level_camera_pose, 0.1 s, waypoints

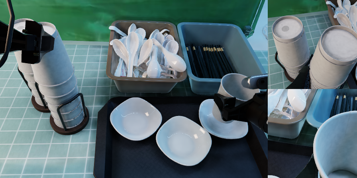R 252 403 350, -22 44 87, 97 3 23, 78. L -180 213 302, 19 60 78, 97 -2 -22, 95. Camera 526, 2 74 67, 100 -2 0
R563601337478544587597503523078 L455553325519560578597498478095

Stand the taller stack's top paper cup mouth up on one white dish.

R563601337479543588597502522076 L454553325519558579597500477095
